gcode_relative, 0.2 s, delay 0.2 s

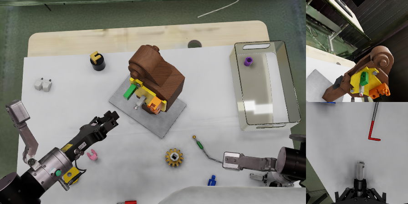R 198 -261 16, -2 -6 -100, 97 -26 0, 9. L 328 158 224, 70 -67 -25, -28 -57 77, 20. Camera 112 64 964, 32 -1 -95, -3 -100 0

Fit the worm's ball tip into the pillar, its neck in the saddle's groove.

T1 G91 G1 X4.4 Y3.5 Z22.9 A0.5 B-0.5 C0.5 S0.0
T2 G91 G1 X0.0 Y0.0 Z0.0 A0.0 B0.0 C0.0 S21.1
